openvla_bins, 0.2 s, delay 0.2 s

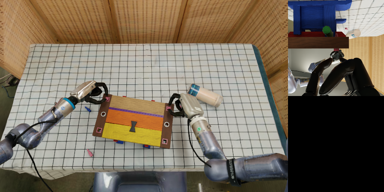R 106 47 708, -88 7 46, 13 -91 38, 17, tips -20 101 105, -40 118 133, -40 85 90, -52 87 72, -66 87 59. L -161 5 727, 93 29 24, 19 -91 37, 17, tips 14 98 106, 39 115 134, 33 85 81, 45 87 64, 61 89 53. Camera 850, -1 -38 -93

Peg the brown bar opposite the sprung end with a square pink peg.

128 129 132 128 128 128 9 128 128 128 128 128 128 128 128 128 128 128 128 128 128 128 127 130 133 128 128 128 7 128 128 128 128 128 128 128 128 128 128 128 128 128 128 128
